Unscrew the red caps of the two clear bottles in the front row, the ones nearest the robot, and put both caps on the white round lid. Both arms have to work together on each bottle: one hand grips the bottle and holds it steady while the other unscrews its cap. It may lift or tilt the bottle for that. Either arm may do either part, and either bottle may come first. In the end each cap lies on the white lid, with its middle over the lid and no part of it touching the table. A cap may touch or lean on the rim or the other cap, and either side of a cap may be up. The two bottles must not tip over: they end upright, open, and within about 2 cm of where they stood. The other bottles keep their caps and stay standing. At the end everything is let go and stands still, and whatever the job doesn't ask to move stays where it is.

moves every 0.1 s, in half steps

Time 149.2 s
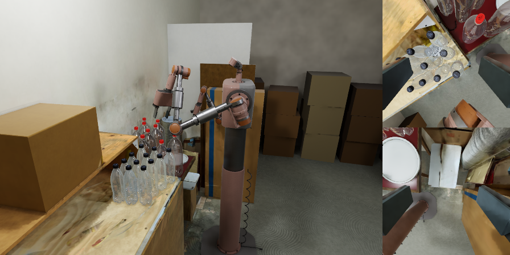C520 R502682802472596504518501598078e562682805 L451612609469595507575520563078e475619575

L495512509502496500500e502510502
L485546536506486499500e507534507
L477588566510474499500e516566510
L474626590514466500500e528592512
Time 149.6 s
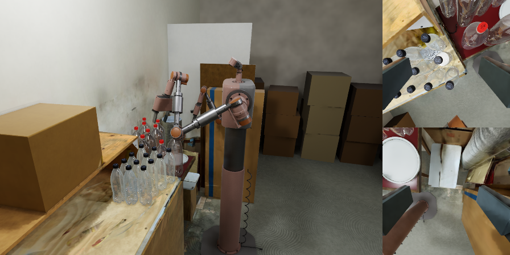C520 R502682802472596504517501598078e562682805 L447625617467594507564517575078e478627575

L481654608518464501500e540610515
L496664616521468503500e550616513
L514658615521472503500e557610514
L527638605521480503500e558596512
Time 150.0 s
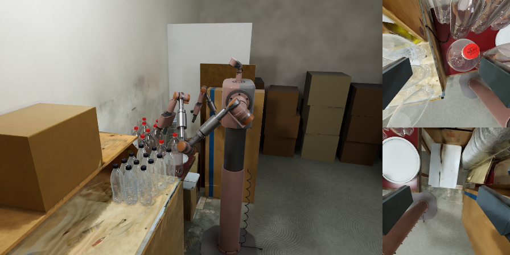C520 R502682802472596504517501598078e562682805 L446656639462592513544506590078e487648578

L532604584519488503500e550574509
L526562555512494500500e533546507
L514524526506498499500e513518506
L503504510
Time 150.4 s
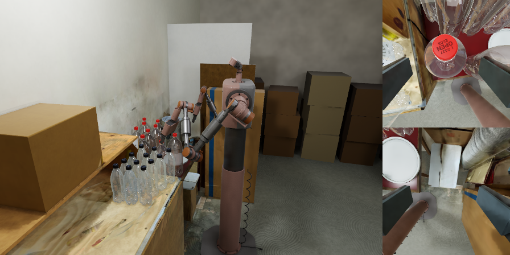C520 R502682802472596504517501598078e562682805 L450667648461590517540500592078e493657578

L499500504
L499498504
L499498504
L499498504
L501498504
L501498506
L499498506
L499500504
L499498504
L499498504
L501498504
L501498504
R500500500500500500474 L487500508506498511500
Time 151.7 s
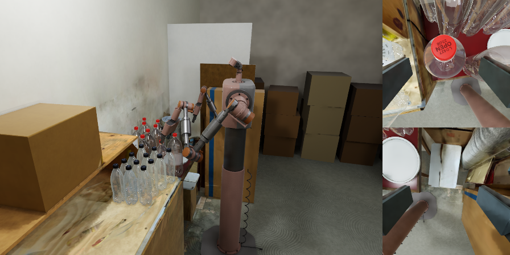C520 R502682802472596504517501598070e562682805 L450667649459589518540500592078e494657578

R500500500500500500474 L477504511509496523500
R500500500500500500492 L475506512508496527500
L475506512508496525500
L477506511510496527500
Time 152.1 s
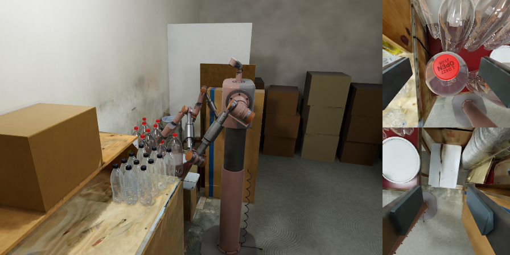C520 R502682802472596504517501598052e562682805 L444668651442579522537501593078e499662573

Re504496514 L477508509510498529500e554550484
Re504496518 L481510511513498533500e569558486
L481510511515494534500
L489512508513496533500
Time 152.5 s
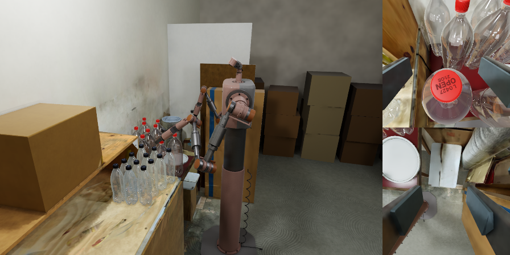C520 R503683802472596504517501598052e563682807 L440669652425560526534501594078e512672568

L493512505513498535500e592554477
L496512503513500535500e606556481
L500514500515498532500
L506514497515498532500
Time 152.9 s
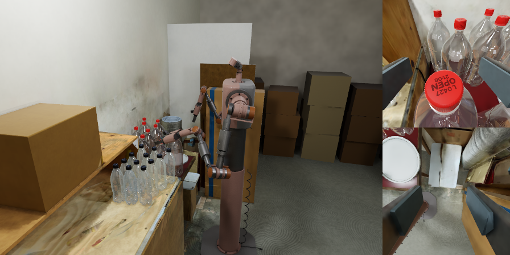C520 R502683802472596504517501598052e563682807 L439670653412536531533500594078e531681562

Re504496516 L510516497513500533500
Re504496518 L516518496511502533500e607526485
L518518496508500531500e604524496
L519518493508500525485
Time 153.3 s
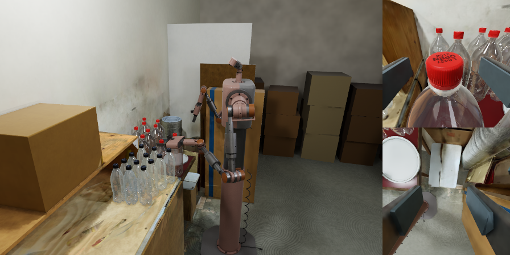C520 R502683802472596504517501598052e563681809 L442672652406511533533499594073e550685558

L519516493505502522485
L513512494502500514500
L500514500501500508500
Re502496514 L491512505503500508500
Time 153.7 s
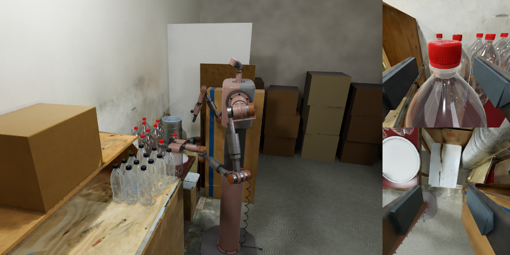C520 R502683802472596504518501598052e563681810 L444674651406501534534499594063e557685557

Re502496516 L490508503
L494502503500500502460
L498500502500502500460
L498500502500502500478
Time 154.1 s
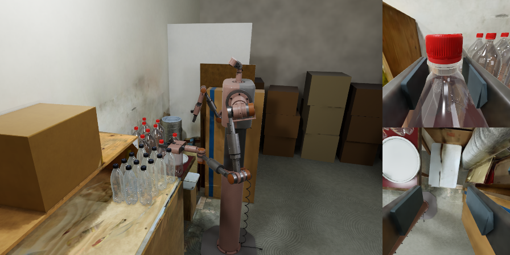C520 R502683802472596504517501598052e564681811 L443675651406500534534500594039e557686558

L498500502502500500483
L500500502502500500483
L500500502500500500483
R500492500 L498490502
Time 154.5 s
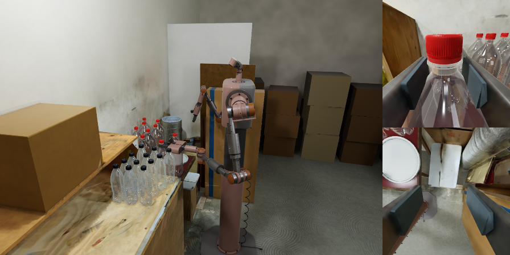C520 R502682802472596504517501598052e563680811 L443675651406500534534501594039e557686557

R500484500 L498482502
R500476500 L498474502
R500472500 L498472502
R498470500 L500470502
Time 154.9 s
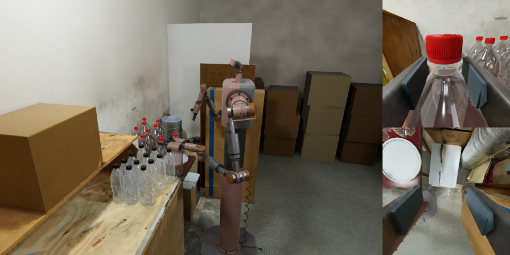C520 R502678802472596504517501599052e559678812 L443670651406500534534501594039e556685558

R498472500e473480520 L500470502
R498484500e487486520 L498482502e484498498
R500494502 L499494504e488498498
hold
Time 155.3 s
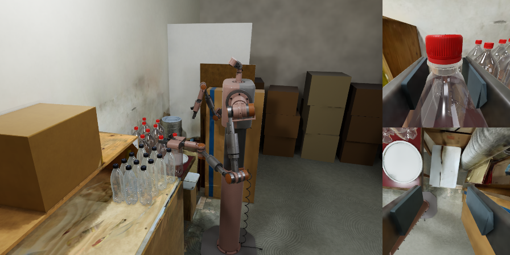C520 R502675802472596504517501598052e556676815 L443667651406500534534501594038e554685557

hold
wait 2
L500510500
L500522500
L500526500
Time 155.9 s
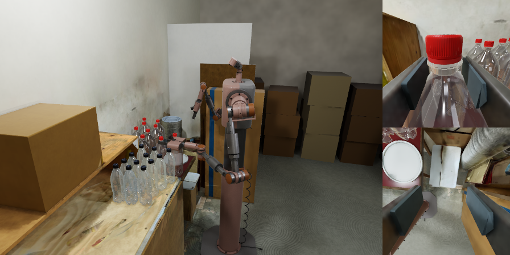C520 R502675802472596504517501598052e556676815 L443670652406500534534500594038e554685557

L500520500
L500518500
L498518500
L498514500
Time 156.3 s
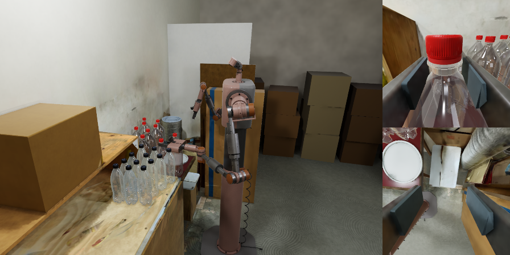C520 R502675802472596504517501598052e556676815 L442674651406500534534500594038e555685557

L500508500
L500506500
L500502500500500500514
L500500500500500500505
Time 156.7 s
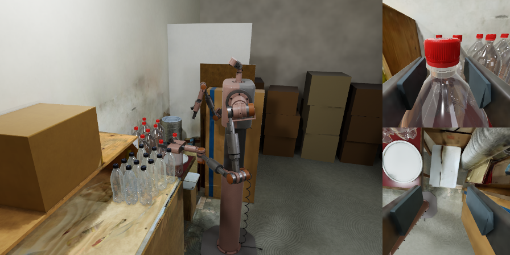C520 R502675802472596504517501598052e556676815 L442675651406500534534500594044e556685557

hold
Le491498495
Le491498495
hold
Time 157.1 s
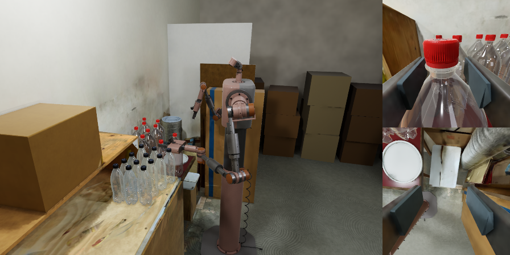C520 R502675802472596504517501598052e556676815 L443674652406500534534500594043e555685556

hold
L500496500
L500492502
L500494500500500500479
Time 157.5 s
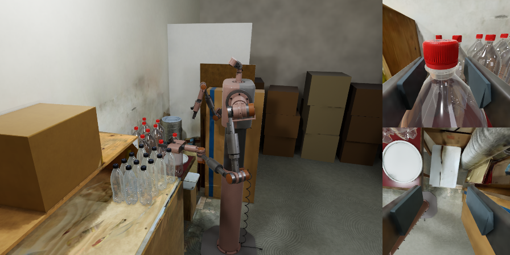C520 R502675802472596504517501598052e556676815 L443674652406500534534500594037e555685556

L500498500500500500479
L500500500500500500491
L500500500500500500493
L500500500500500500493
L500500500500500500493
L500496500
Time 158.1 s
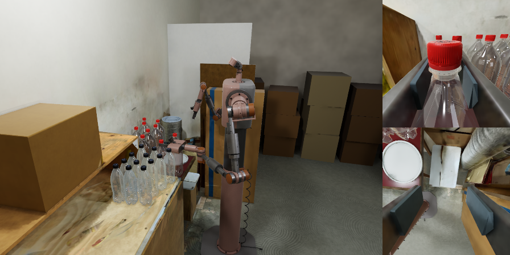C520 R502675802472596504517501598052e556676815 L443674652406500534534500594029e555685556

L500492500
L500482500
L500474500
L500470500
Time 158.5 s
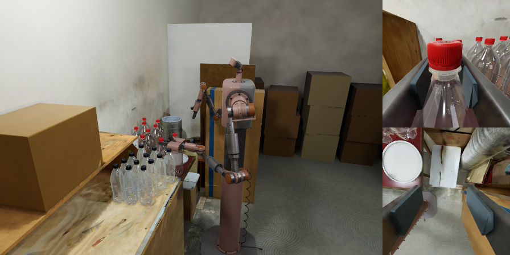C520 R502675802472596504517501598052e556676815 L442670652406500534534501594029e554685556

L500474500
L500486502
L500494502
hold
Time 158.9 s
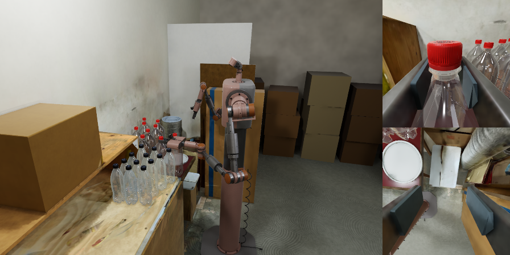C520 R502675802472596504517501598052e556676815 L443668652406500534534500594029e553685557

hold
L500498502e501502504
L502494512494500503490e497504510
L503486524487500506490e491506521
L505478538483502508490e488510532
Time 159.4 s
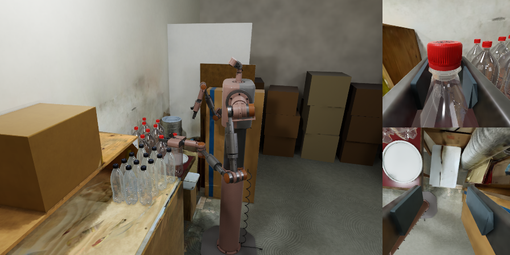C520 R502675802472596504517501598052e556676815 L443666655406499534534509594029e552686560

L507470550479502511490e485510540
L510464555474502514490e483512549
L513458563472504516490e481510553
L513454565472504516504e479508555
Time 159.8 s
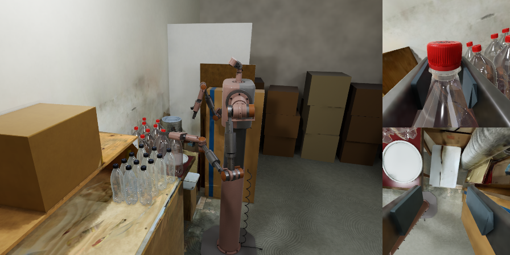C520 R502675802472596504517501598052e556676815 L445658666407496537534532589029e548688569

L516448568470504516500e476508560
L517446566470504518500e478506560
L519446564470504518500e478502558
L520450558474502516500e479500553
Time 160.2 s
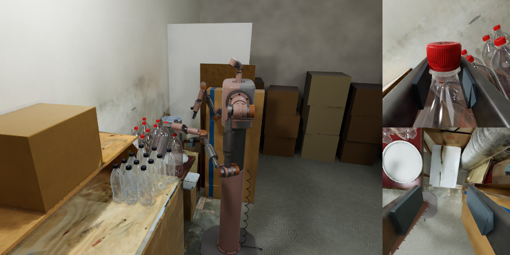C520 R502675802472596504517501598052e556676815 L448648678408494539530554579028e544689580

L519452552478502515500e481500549
L516458544482504513500e485498540
L512470531487502510500e490498528
L509482519493500507500e494498517
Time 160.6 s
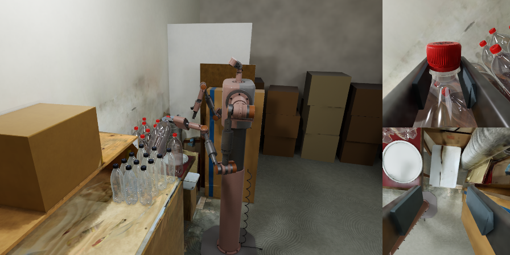C520 R502675802472596504517501598052e556676815 L452640687410491542525568569027e541689588

L503492508e497500508
hold
hold
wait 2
R479496481496498503500e488498489
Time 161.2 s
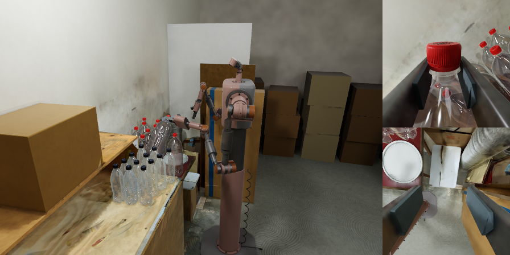C520 R502675802472596504517501598052e554676813 L452640687410490542525568569027e541689589

R429484427483492510500e454494462
R370460353466484519500e417482425
R336426281455476522500e384464393
R334390222449470523500e371442371
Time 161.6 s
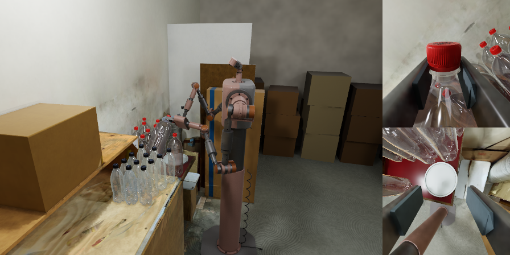C520 R475664768460589476505528596052e539671799 L452640688410490542525568569027e541689589

R408424319469480512500e422458418
R432410305469478510500e430448415
R431374237459474510500e417424386
R462414317477480507500e447446421
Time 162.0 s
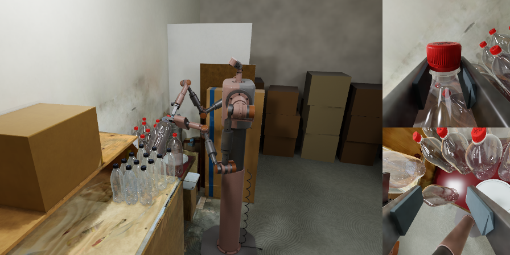C520 R460643723460576449488551585052e522659779 L452640688410490542525568569027e541689589

R490422340482482504500e460448431
R495414321478484501500e461440425
R506430354484484502500e471450437
R506472441494492501500e490480473
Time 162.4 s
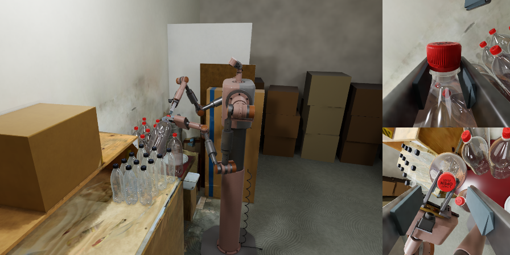C520 R459630694465569437478560577052e516650767 L452640688410490542525568569027e541689589

R502494488
hold
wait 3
R494508497502502500494
R489516493506502499494
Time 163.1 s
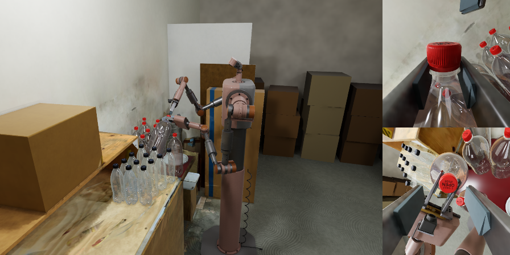C520 R458630694465569437480560578048e515649767 L452640688410490542525568569027e541689589

R489518491506502499500
R491516491504500499500e493494519
R493510495e491492523
R494512497
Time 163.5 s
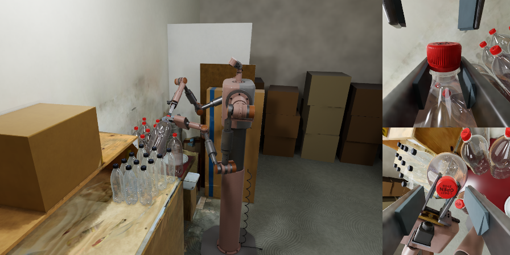C520 R457633692465571439480558579047e515649768 L452640688410490542525568569027e541689589

R493512493
R495512493
R495510493
R495510493e496496513
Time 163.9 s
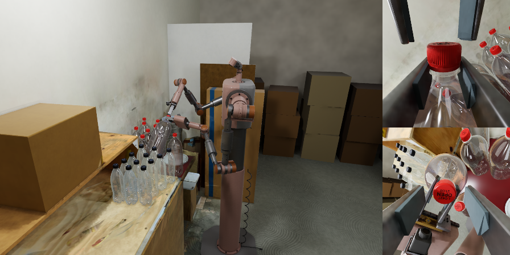C520 R455635691465571439480558579047e515649769 L452640688410490542525568569027e541689589

R497510492e494496515
R495510495
R497506496
R500502500502500500460
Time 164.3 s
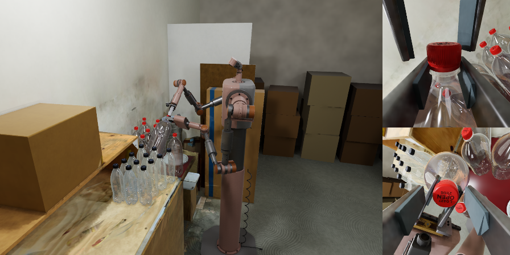C520 R455636690465571439480558579039e514649770 L452639687410490542525568569027e541689589

R500500500502500500460
R500500500500500500471
R500500500500500500471
R500502500500500500471
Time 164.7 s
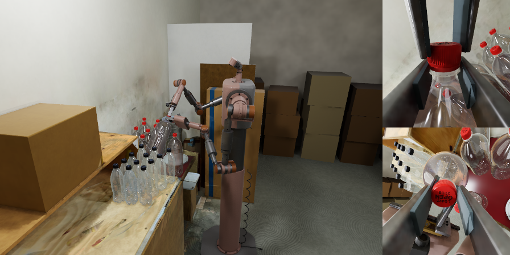C520 R455636690465572439480557579030e514648771 L452639687410490542525568569027e541689589

R500500500516468528490
R500500500532434556490
R500500502539422565490
R500502502539424563490
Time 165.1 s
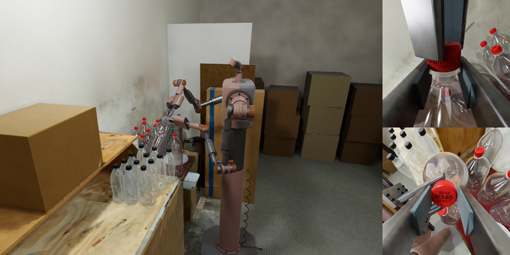C520 R455636689465571439428522566030e512645778 L452640687410490542524569569027e541689589

R498500502539426563490
R499500504539426561490
R499500504539424561490e496490515
R499500504537424563490e499498504
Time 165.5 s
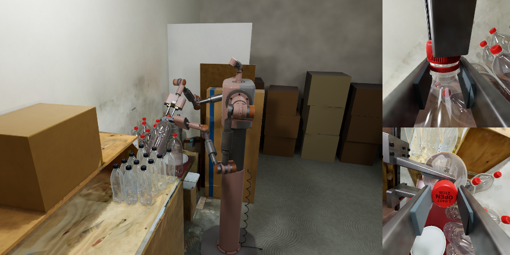C520 R455636690466572440407466513030e509641785 L452640687410491542525569569026e541689589

R500500502535426562490
R500500500537426561490
R498500502537426561490e497494506
R500500500537426563490e501502496
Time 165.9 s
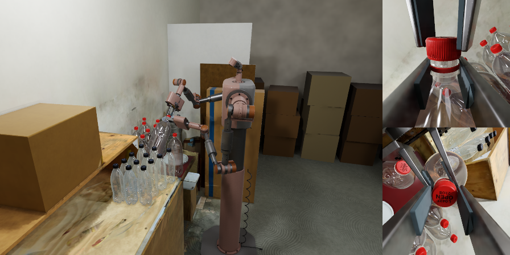C520 R455636690466572440444433451030e508639787 L451640687409491541524569569025e541689589

R500500500537426561490
R500500500537426561490
R500498500537426561490e501504494
R500498500537424561490e503508490
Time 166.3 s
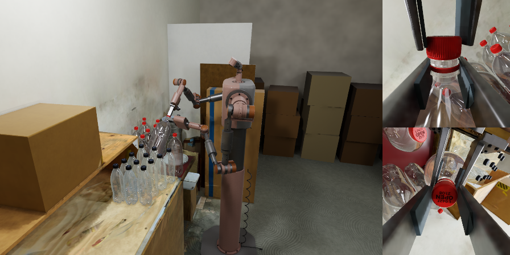C520 R455636690465573441516443420030e508639787 L451640687410491542525569568025e541689589

R505492505521458533490
R508484513503494506490
R506486511e507516479
R503494504e507518475
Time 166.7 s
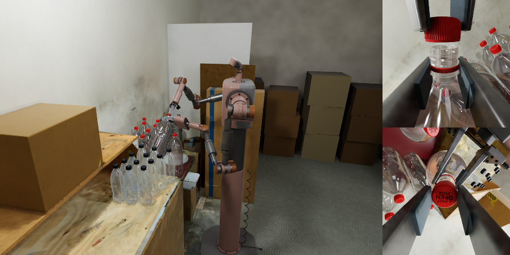C520 R456633693464572441529448419030e509640786 L452640687410491542525569569025e541689589

hold
hold
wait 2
R509502523499502496490e502502518
R525506563498508488490e509506551
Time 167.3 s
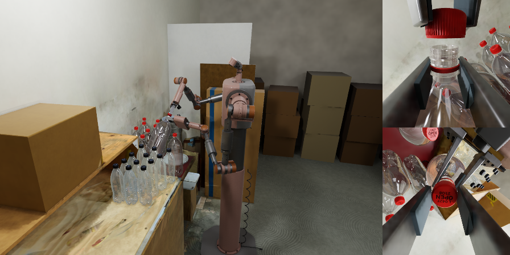C520 R458634695466573441527447420030e509641786 L452640687410491542525569569025e541689589

R528510573498510486490e510508559
R513506539499506494490e506504531
R502502512
hold
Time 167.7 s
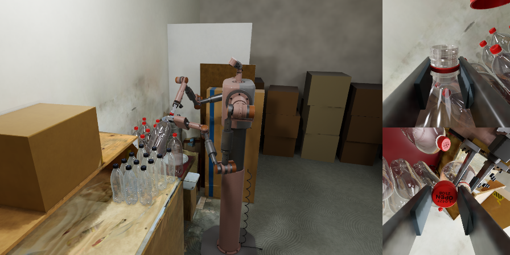C520 R460635703467574442521446419030e511643793 L452640687410491542525569569025e541689589

hold
hold
R486546512503508490490e509514505
R458670548514532468490e531548522
R450822608530558443490e564586540
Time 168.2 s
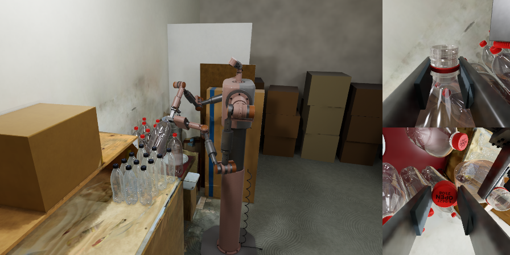C520 R455657709470582451499448414030e515648795 L452640687410491542525569569025e541689589

R478738586525538460490e547560530
R519772619533542459490e559564534
R516694587522532471490e543546522
R567772646539538460490e567560533
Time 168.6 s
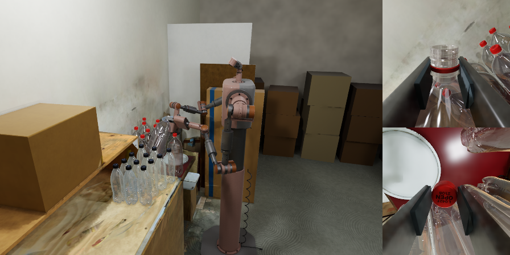C520 R457708731485596477462473412030e526661802 L452640687410491542525569569025e541689589

R546674595523526477490e545538522
R585706631534526471490e558544526
R574664613529524478490e547534522
R557602575518512485490e530520514
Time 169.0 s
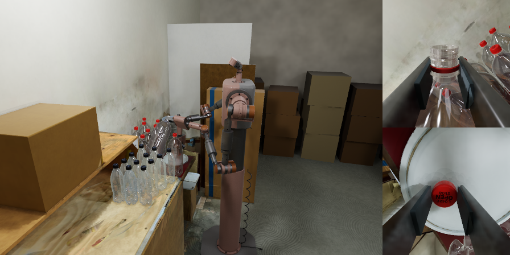C520 R471745755500600499444499417030e536668806 L452640687410491542525569569025e541689589

R514522516
R500500500
hold
hold
L500504498502500498500e499500496
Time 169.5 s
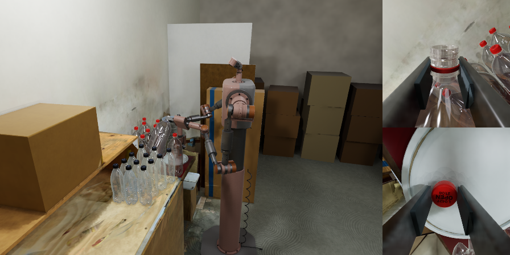C520 R471746755500600499444499417030e536669807 L452640687410491542525568569025e541689588

L494512489505500495500e502500488
L490522475513500492500e509502477
L485534462518498487500e513502466
L481544454522498485500e516502457
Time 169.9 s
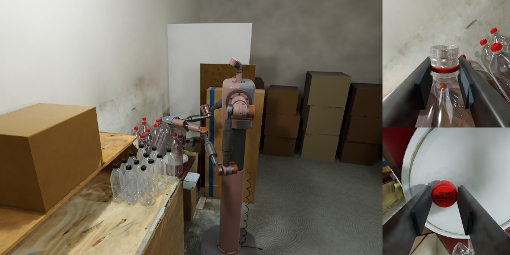C520 R471746755500600499444499417030e536669807 L449645682409493541529557576025e543689583

L480548446526498484500e519500449
L481552438528496482500e523498444
L483554434528496482500e522496442
L484552432530496484500e524494438
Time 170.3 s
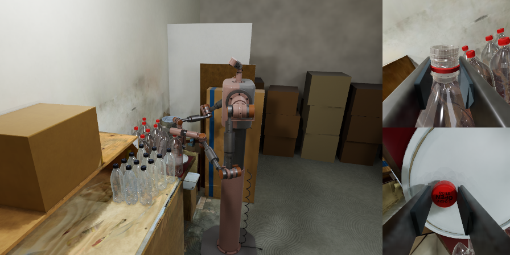C520 R471746755500600499444499417030e536669807 L446655670407496537534534588025e547688573

L484550432530496484500e522492440
L487544435528496484500e521490445
L490538441526498486500e519488449
L493532449523498489500e518488455
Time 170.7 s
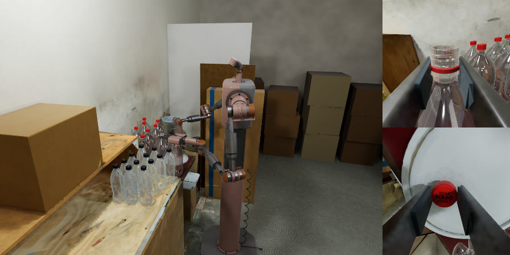C520 R471746755500600499444499417030e536669807 L443664657406499535535510593025e551686562

L494526456517498492500e515490464
L496520468513498492500e510492472
L498510482507500495500e506494483
L499504492e503498492
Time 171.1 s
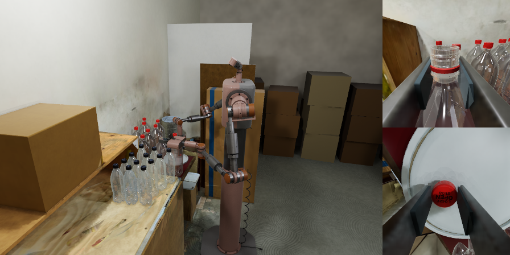C520 R471746755500600499444499417030e536669807 L443667652406500534534501594025e553685557

hold
hold
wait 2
R500504498 L502504500
R500508500 L502508500
